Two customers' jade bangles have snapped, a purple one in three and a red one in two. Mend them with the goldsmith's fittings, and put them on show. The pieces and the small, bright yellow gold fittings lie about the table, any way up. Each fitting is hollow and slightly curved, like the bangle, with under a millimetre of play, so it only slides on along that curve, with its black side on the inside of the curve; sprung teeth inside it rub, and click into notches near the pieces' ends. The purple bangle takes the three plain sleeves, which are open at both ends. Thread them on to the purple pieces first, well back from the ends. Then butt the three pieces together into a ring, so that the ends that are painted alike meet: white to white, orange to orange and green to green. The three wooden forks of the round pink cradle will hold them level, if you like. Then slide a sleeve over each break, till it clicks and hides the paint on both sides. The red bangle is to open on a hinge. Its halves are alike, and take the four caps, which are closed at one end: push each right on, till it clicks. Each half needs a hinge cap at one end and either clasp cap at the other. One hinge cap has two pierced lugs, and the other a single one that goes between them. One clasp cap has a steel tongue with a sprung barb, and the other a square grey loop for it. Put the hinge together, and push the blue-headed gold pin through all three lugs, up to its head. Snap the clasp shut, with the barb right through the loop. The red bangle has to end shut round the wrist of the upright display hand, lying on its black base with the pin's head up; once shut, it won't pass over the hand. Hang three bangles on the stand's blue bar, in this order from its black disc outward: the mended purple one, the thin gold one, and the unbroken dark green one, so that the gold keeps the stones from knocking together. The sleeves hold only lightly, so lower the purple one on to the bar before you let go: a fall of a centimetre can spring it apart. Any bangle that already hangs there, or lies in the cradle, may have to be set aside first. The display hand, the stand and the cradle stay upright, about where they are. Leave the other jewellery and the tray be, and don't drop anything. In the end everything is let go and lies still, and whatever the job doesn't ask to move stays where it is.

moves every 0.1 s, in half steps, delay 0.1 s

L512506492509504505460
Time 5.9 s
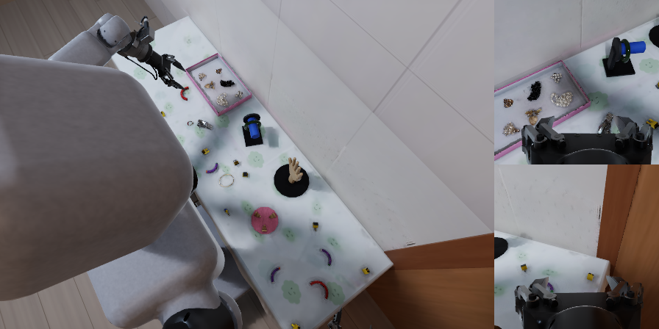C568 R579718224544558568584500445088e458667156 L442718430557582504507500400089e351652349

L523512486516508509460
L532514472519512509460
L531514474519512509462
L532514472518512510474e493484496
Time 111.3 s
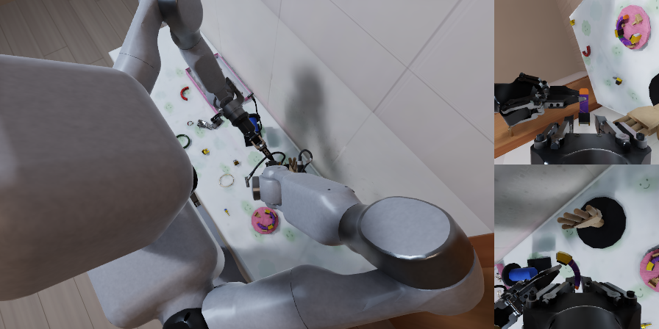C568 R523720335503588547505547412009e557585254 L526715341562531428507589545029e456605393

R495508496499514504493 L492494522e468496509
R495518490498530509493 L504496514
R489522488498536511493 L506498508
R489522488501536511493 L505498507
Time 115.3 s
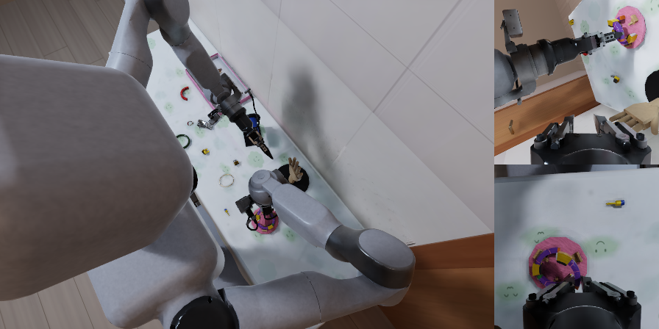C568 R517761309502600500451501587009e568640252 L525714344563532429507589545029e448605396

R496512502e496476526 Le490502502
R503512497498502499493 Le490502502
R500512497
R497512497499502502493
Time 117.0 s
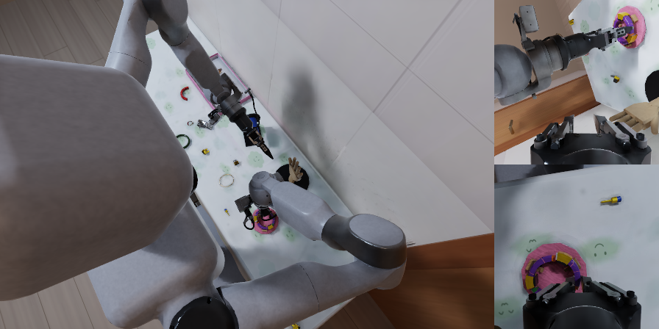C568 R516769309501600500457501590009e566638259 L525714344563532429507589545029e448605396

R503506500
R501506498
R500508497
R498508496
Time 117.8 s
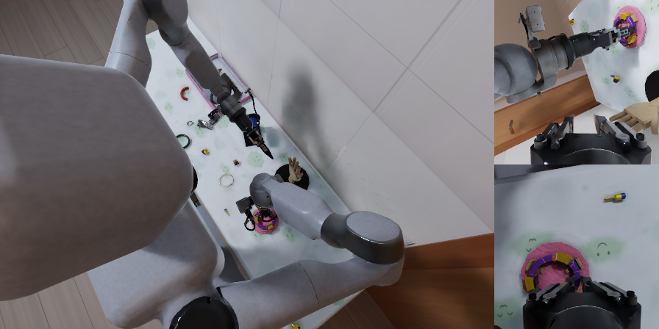C568 R517771309501600499457501590009e566638260 L525714344563532429507589545029e448605396

R500506500
R500500500
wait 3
R499494502 L495506496498498506500
R499486502 L491512492496498510500
R499458502 L488512490495498509500
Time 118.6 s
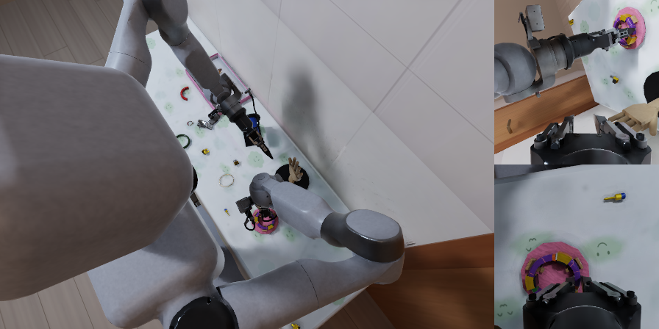C568 R517770309501600499456501590009e566635260 L524715343562533429503590544029e448606396

R499434504502502501493 L489512491496498507500
R499432510 L488512492496498507500
R509440521506514508493 L488510492495498509500
R518442534511526512493 L488512490495498509500
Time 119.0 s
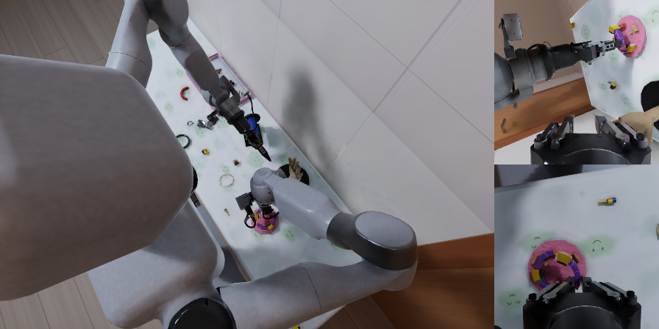C568 R517758310498600501461498592009e568630256 L522717342562534429498591542029e448606396

R520462528509520508493 L491510492498500506500
R516464530511520509493 L489512491496498507500
R520456535512528513493 L489514491496498510500
R532448546515532516493 L484514488495498512500
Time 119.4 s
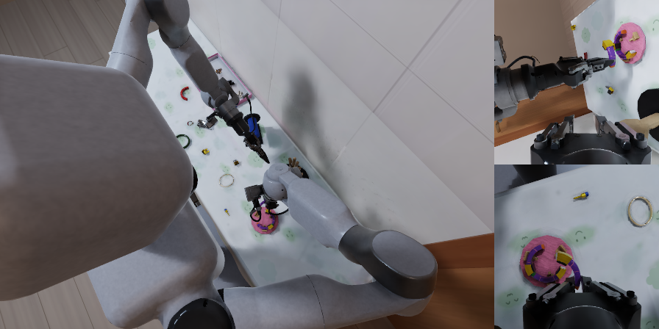C568 R522749316491599510479489597009e570627246 L521720341561536429492591540029e449607396

R530448547515532516493 L486514488494498510500
R532448546515532513493 L485516490494498510500
R529450543515530513493 L487516491496498510500
R519468527509520508493 L492510493499498507500
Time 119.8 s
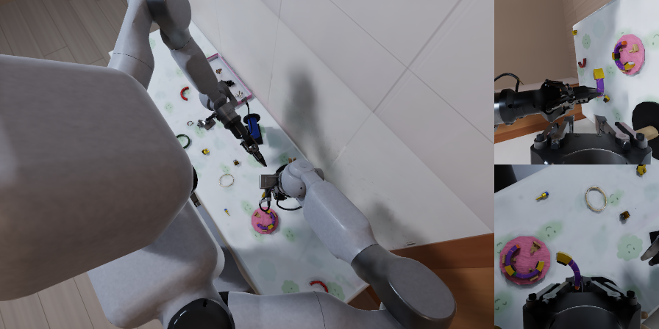C568 R527739325484596523504477597009e572627235 L518723339559538429485592536029e449608396

R516476522508516507493 L494506492498500506500e492504503
R510474522508516509493 L494506492e492506503
R516474522506516508493e500494482 L498504493497498503500
R511478520505514507493e499492489 L497506495
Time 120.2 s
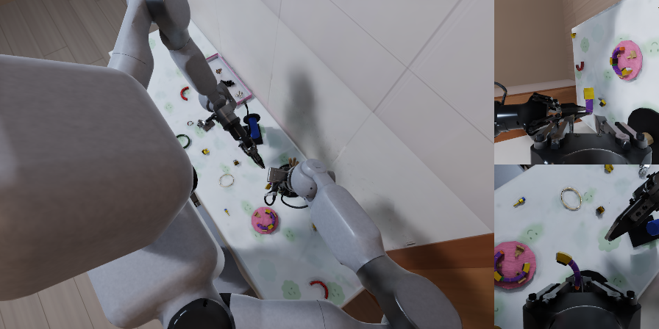C568 R530734329482594529516474595009e572627230 L517724338558539429482592535029e449608397

R511486512505508504493 L498502493
R504490511504504501493 L501502493
R499488513503504503493 L504500493
R497488513 L504502493
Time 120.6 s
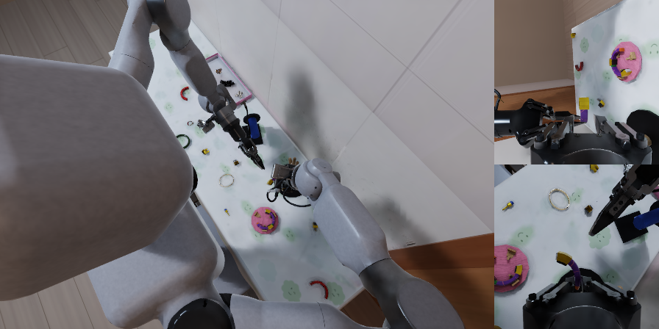C568 R531732332482593532521472594009e572627229 L517725338558539429481592535029e449609397

R498490511502504501493 L504500493
R496492510 L502502494499500502500
R494490510503502503493 L502500494
R496490510 L502502494
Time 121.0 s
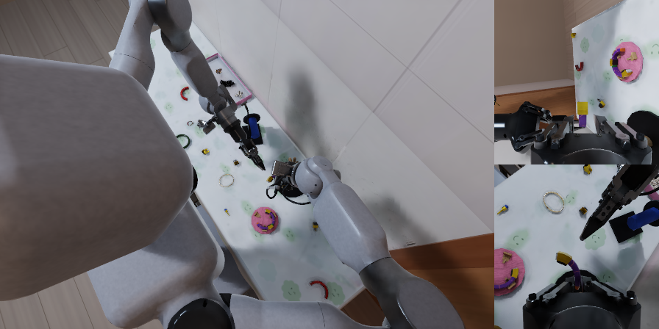C568 R531730334482592534524471593009e572627229 L518725337558539429481592534029e450609397

R499494507502504501493 L502500494
R499496504 L501500496
R496498502e500492503
R496498502e500492503
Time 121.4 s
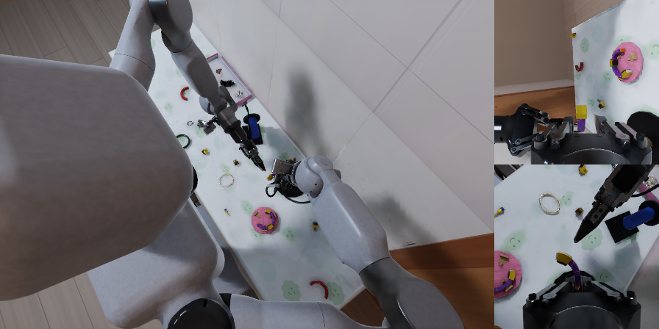C568 R531730334482592535526470592009e572627229 L518725337558539429481592534029e450609397

hold
hold
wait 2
L508502491
L516506485500502500500
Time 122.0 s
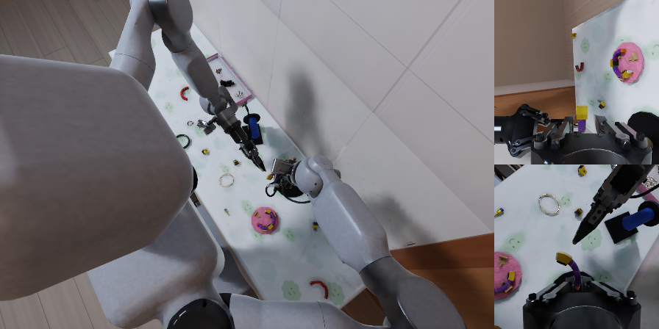C568 R531729335482592535525470592009e572626229 L518725336558539429481592534029e451610396

L514504483
L508504494
L507504495
L508506494
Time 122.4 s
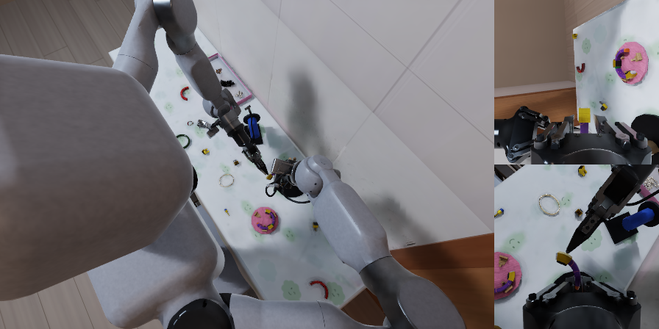C568 R531729335482592535525470592009e572626229 L520726333558539428481592534029e453611396

L508504494
L507504495
L507506495
L507506495
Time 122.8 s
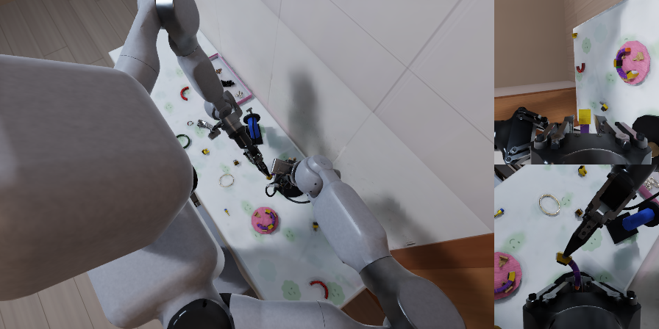C568 R531729335482592535525470592009e572626230 L522727331557539428481592534029e454611396

L505504497
L504502501
hold
L502502504
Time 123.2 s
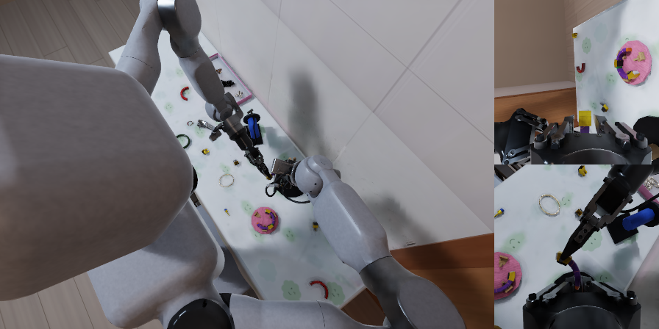C568 R531729335482592535525470592009e572626230 L522727330557539428481592534029e455612396

L502500504
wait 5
L500502503502502501471
L502502501502502501471
L502500501500500500481
L500500500500500500482
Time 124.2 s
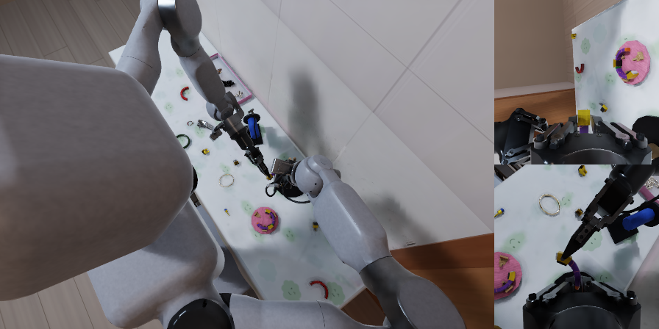C568 R531729334482592534525471592009e572626230 L522728331557539428481592535018e455612395

L500500500500500500482
L500500500500500500482
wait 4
R496500499503492497493
R491500498502484494493
R487500497505476491493
R484500497505470488493
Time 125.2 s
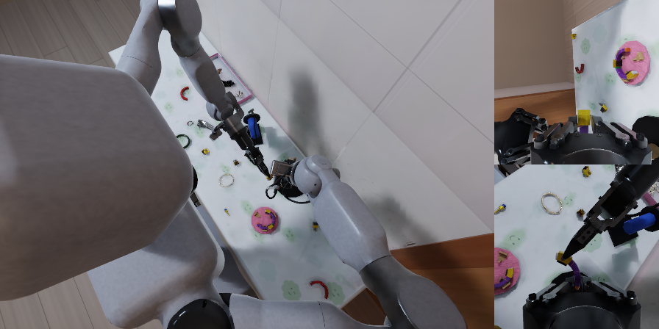C568 R530729335482592535514467593009e572624230 L522728331557539428481592535018e455612395

R484500497505468488493
R485498495505468488493
R485498495506468490493
R485500495506468490493
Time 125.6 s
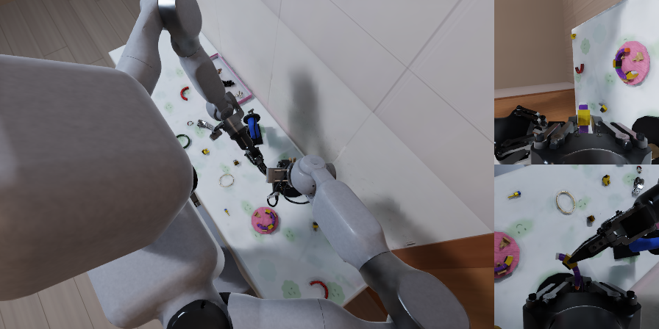C568 R528729335482592535489462592009e572621232 L522728331557539428481592535018e455612395

R485500495505470488493
R487500494505470488493
R490500496502482494493
R496500499
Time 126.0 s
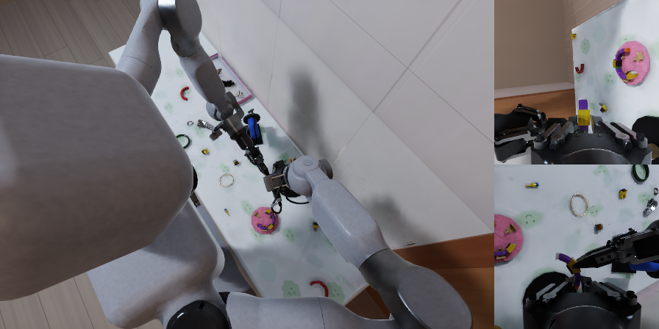C568 R526729334482592535469461587009e572619233 L522728331557539428481592535018e455612395

hold
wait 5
R497502497502500501514
R497502497502500501512
R498502499500500500509
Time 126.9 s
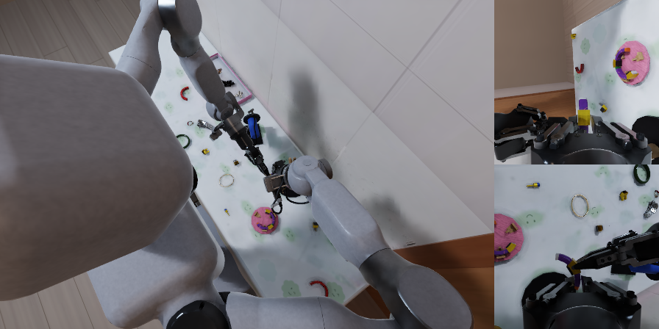C568 R526728334482592536469460586017e572619233 L522728331557539428481592535018e456612395

R501502496
R501502496
R501502496
R500502497
R504490493
R505478488
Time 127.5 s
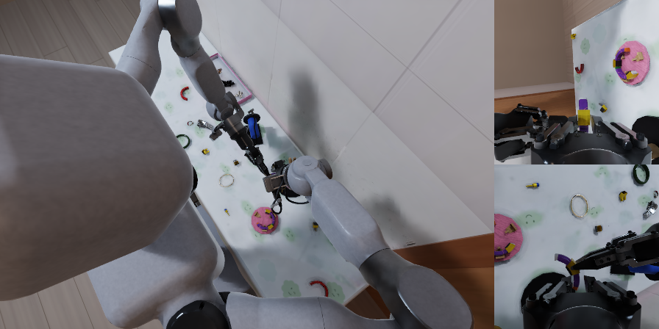C568 R526728334482592535469461587019e572618232 L522727330557539427481592535018e456612395

R507462485
R513452485
R514468493
R508490499
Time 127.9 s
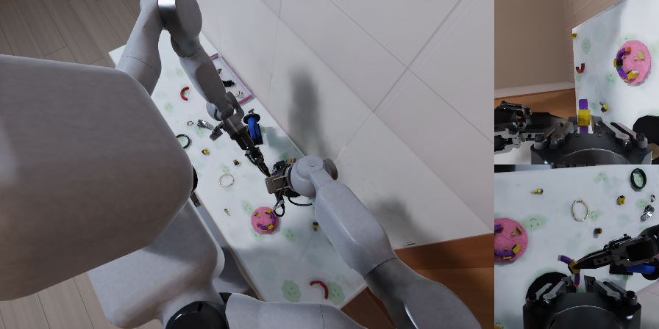C568 R527721331481592535469461586019e571615228 L523727331557539428481592535018e456612395

R506500500
R507500501
R507500501
R507500501
R507500501
R507500501
R507500501
R507500501
R507500501 L504508495497496503490e499510502
R504500501 L511530478488486514490e499538507
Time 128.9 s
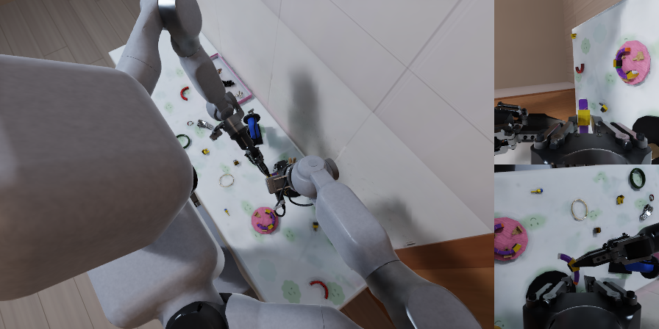C568 R527721331482592535469461587019e571615228 L523728331557540428480592534018e455615396

L517556453474474527490e496572510
L512574428463468540490e492602512
L502582412455466549490e482618508
L491574400448466550490e472624502
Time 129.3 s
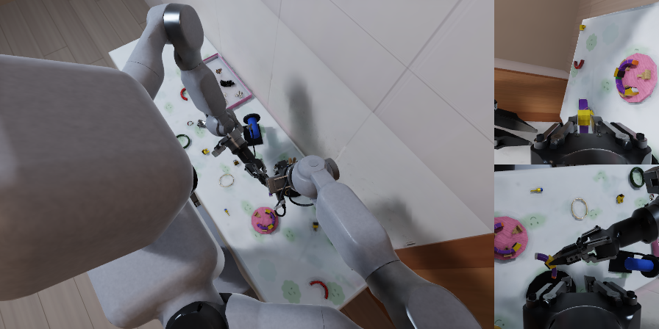C568 R527721331482592535469461587019e571615228 L525743319562540432449586505018e453630397

L483560398447470549490e466620497
L479542405449476543490e461604493
L485524426458480533490e465580491
L491510455475488520490e475548492
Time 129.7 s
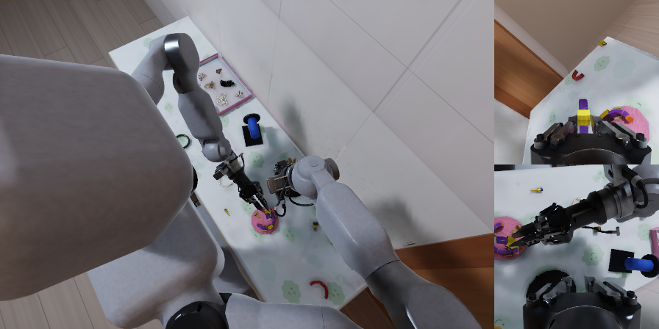C568 R527721331482592535469461587019e571615228 L521753301562537430428561468018e448649397

L497502482489496506490e489520498
L504496495
hold
L503498497
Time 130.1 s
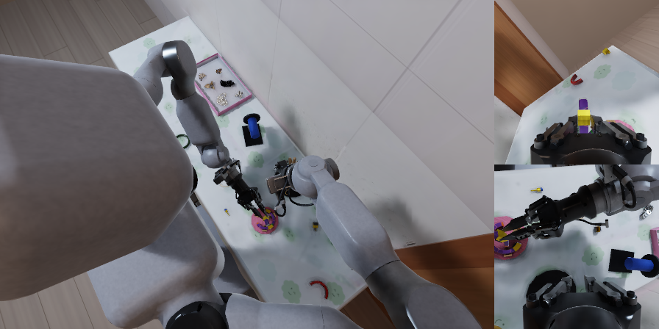C568 R527721331482592535469461587019e571615228 L521753299562535430426557464018e445653396

L503498497
L501498498
L503496500
L504496498
L504498498
L503498500
L503496500
L503496497
L503496497
L503496497
L503496497
L503496497
L501496498
hold
L503500497497498503490e497504500
L507500492492492506490e489514498
L509500484485488511490e477526496
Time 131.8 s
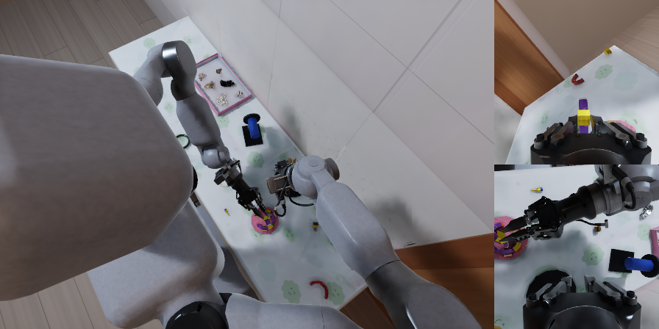C568 R527721331482592535469461587019e571615228 L522753298563535431426555460018e444655396

L511500478477482517490e467538492
L517496478470476522490e454548489
L517494480465474525490e442554484
L517492486458470527490e432556481
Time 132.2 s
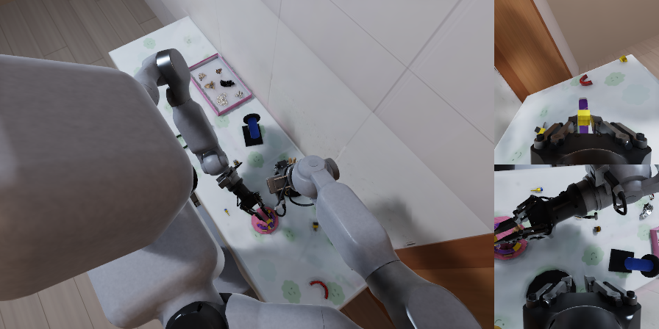C568 R527721331482592535469461587019e571615228 L525753295569532435427533440018e435663394

L518488497454468529490e426556476
L515484507450466528490e416552472
L515478526447464525490e411544468
L508476539445464524490e408536465
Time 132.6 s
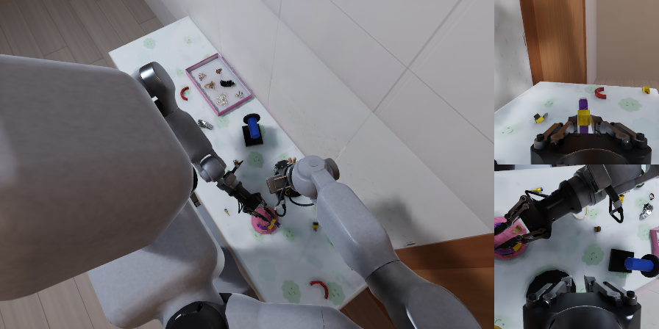C568 R527721331482592535469461587019e571615228 L529750296578525442442492419018e419673388

L507474559449464519490e405526466
L501472575450464515490e408516465
L495472588453464512490e413506467
L488472596457464507490e417500468
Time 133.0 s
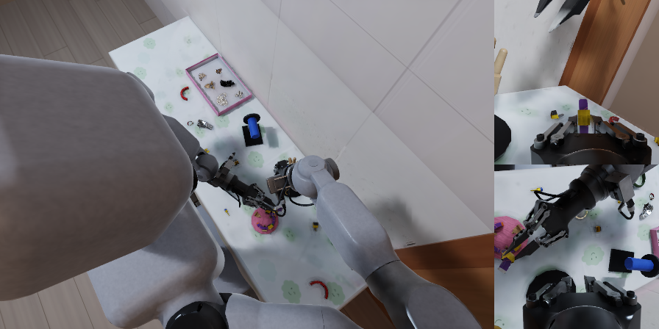C568 R527721331482592535469461587019e571615228 L529744311589516456467454417018e402677382

L485472600463466503490e426494470
L480476596470470501490e436488473
L478478589476476500490e446486480
L478480574480480499490e458486485
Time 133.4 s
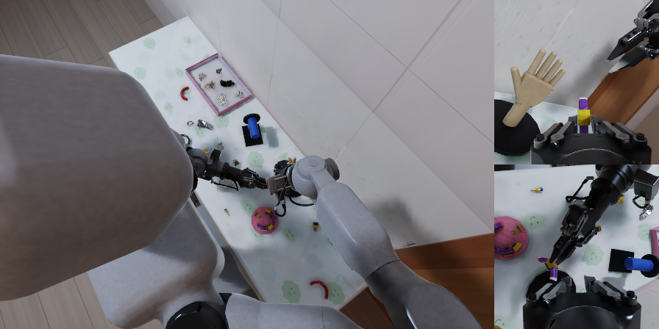C568 R527721331482592535469461587019e571615228 L526739331596509474485435426018e389676377

L484484558487484497490e471488488
L489490531493492499490e482494493
L494498513e491496498
hold
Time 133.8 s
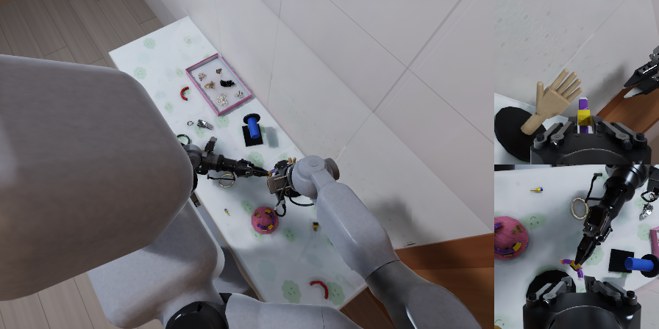C568 R527721331482592535469461587019e571615227 L524737339598507480490430429018e384674375

hold
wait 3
R500506503511492496500 L501496498
R500510506522486490500 L501494496
R493518496522486490500 L501494496
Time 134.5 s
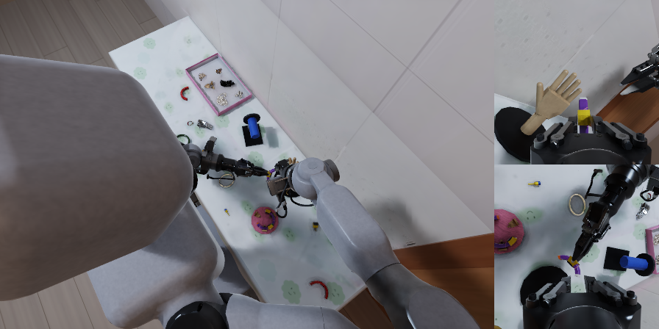C568 R529721333484589542463455581019e571616225 L524736338598506480490430429018e384674375

R489518498523484491500 L501496496
R493520499523484491500 L501496496
R493520496522486490500 L501496496e491506489
R493514496512492495500 Le491508487
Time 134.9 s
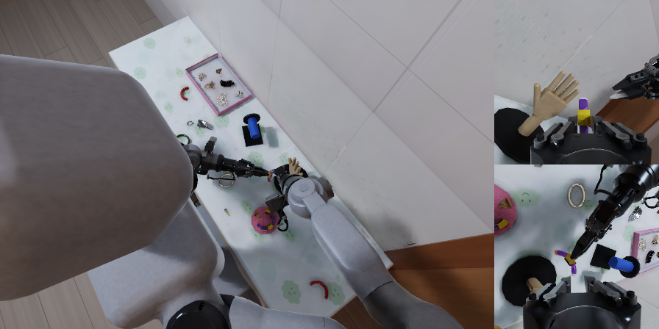C568 R529724334486581557449445566019e571619219 L524735337598507480490430429018e383674374

R491512495504498501500
R496510502503498500500 L501498498
R496512502503498500500
R496512505504498498500
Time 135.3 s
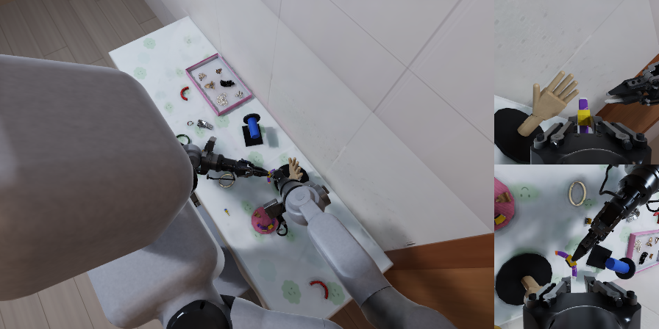C568 R528725335486579559448443564019e571622218 L524735337598506480490430429018e382674373

R496514502504496498500 L501500498
R494512500 L501498498
R498508499 L501498498e495506490
R498504499 Le495506490
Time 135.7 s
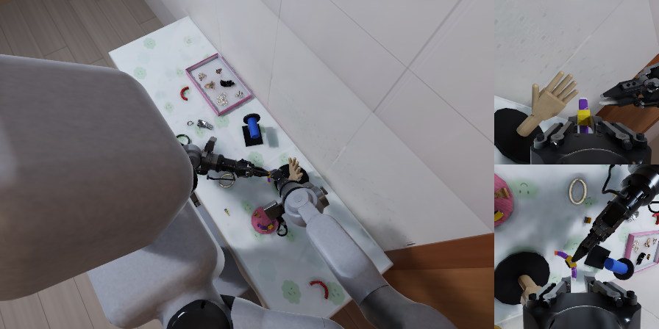C568 R527727335486578560446442562019e571623219 L524735337598507480490430429018e382674373

R497502497
R497502497
R497502497
R497502497
R497502497
R497502497
R497502497
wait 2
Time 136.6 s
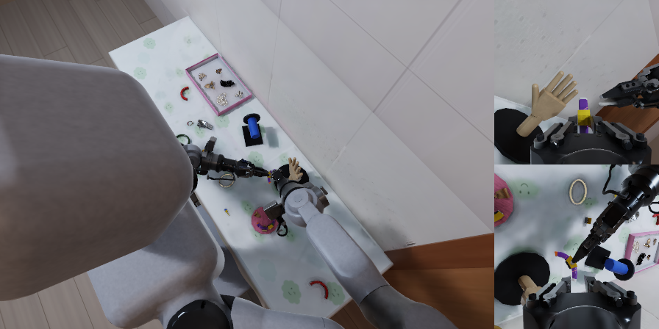C568 R527727335485578560446443562019e571623219 L524735337598506480490430429018e381675372

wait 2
R500510506500502500500
R501522511500506503500
R501516508
R502512507
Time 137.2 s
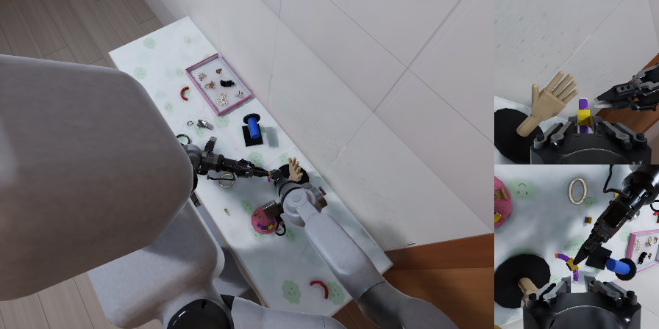C568 R527730336486578560449442563019e572625221 L524735337598506480490430429018e381675372

R501512511
R501514511
R501508508
R502506507
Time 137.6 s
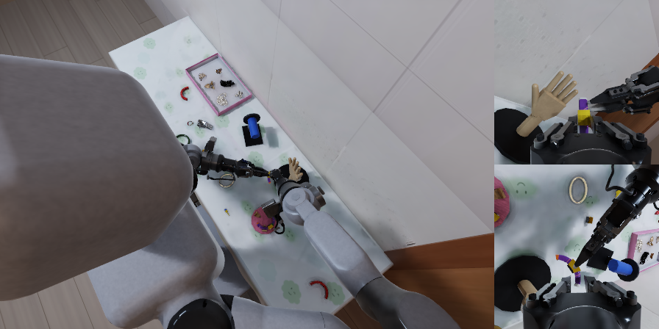C568 R527732337486578560449442563019e572626223 L524735337598506480490430429018e381675372

R501506508
R499508510
R499508510
R499508510
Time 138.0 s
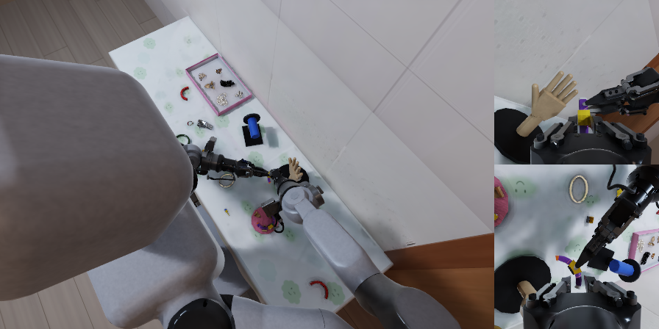C568 R526734339485578560449442563019e572627224 L524735337598506480490430429018e381675372

R502504507
R502500504e501494508
R502498504e501492508
hold
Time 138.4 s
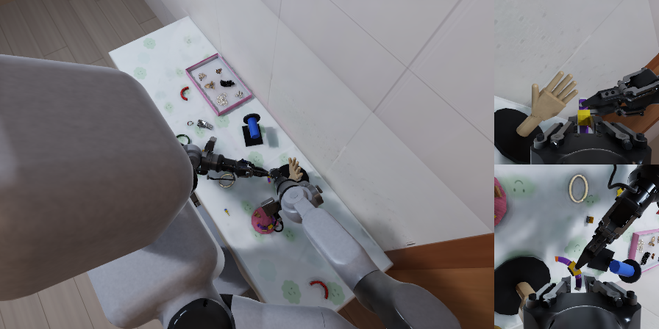C568 R526735339485578561449442563019e572627226 L524735337598506480490430429018e381675372

hold
hold
hold
R502498501500502500481
R500500500500502500481
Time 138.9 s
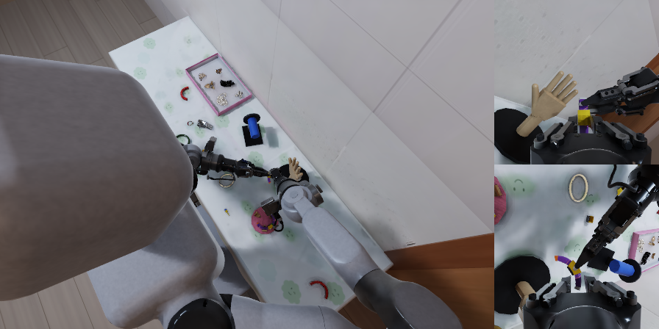C568 R527735340486578561449442563011e572627226 L524735337598506480490430429018e381675372

R498500499500500500490
R498500499500500500492
R498500499500500500492
R498500499500500500492
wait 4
R500498503502508510492
R503494505504518520492
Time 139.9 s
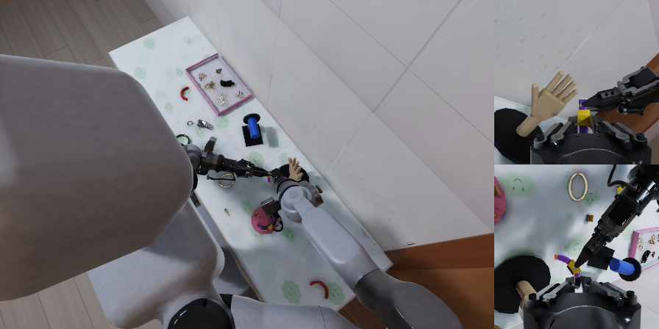C568 R527735339486578561452440564009e572628225 L524735337598506480490430429018e381675372

R508492507505522525492
R511490509505524525492
R512490510505524525492e497506485
R514488512506524524492e498500487
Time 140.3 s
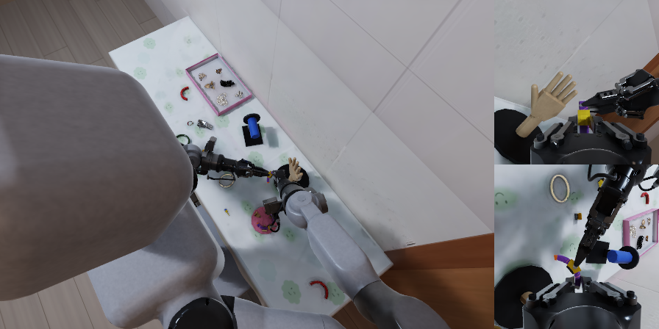C568 R528735339482574565476433570009e571632219 L524734337598506480490430429018e381675372

R515488510506524524492 L500504497
R512492508506524524492 L498504496
R513490509506524524492 L497504497
R512492508505524525492e499498492 L497502497
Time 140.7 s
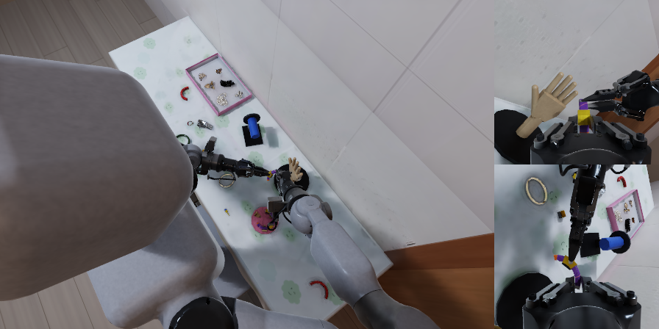C568 R530734340482569570501429570009e571633216 L525734337598506480490430429018e381675372

R509492508504514514492e502490504 L497502497
R503492508 L498502496
R502494507 L498502496
R502494507 L498502496
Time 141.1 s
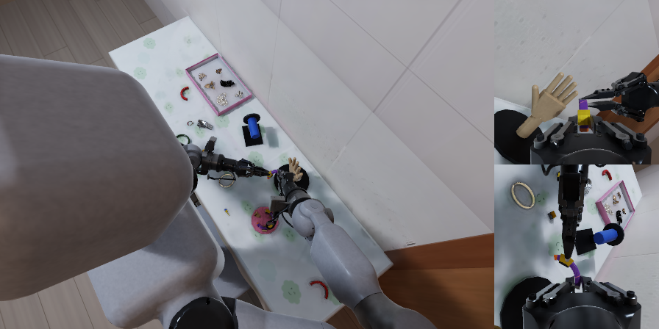C568 R531734340482567572510429569009e571633215 L524735337598506480490430429018e381675372

R502492507 L498502496
R502492507 L498502496
R502492507 L498502496
R500492506 L498502496
R502492507
R500494506
R500494506
R503494505502504504492
R506492505503510508492
R508492507504512511492
R506494505504512514492e502490504
R505494507505506507492e502484510
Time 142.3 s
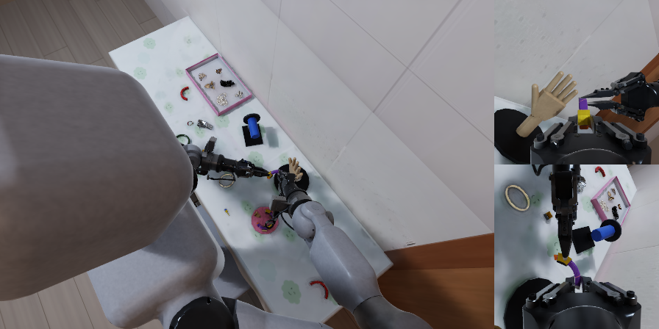C568 R532734340483565574522429567009e571634214 L524735337598506480490430429018e381675372

R500494506
R500494506
R500494506
R500494506
R500494506
R500494506
R500494506
R500494506 L500500500500500500514
R500494503 L500500500500500500512
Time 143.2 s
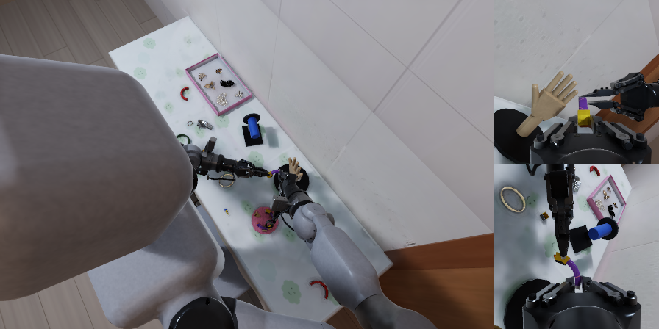C568 R532734340483564574522429567009e571632215 L524735337598507480490430429019e381675372

R500496503 L500500500501500498510
R501506496 L503494508
R501506496 L503496508
R501506496 L502498510
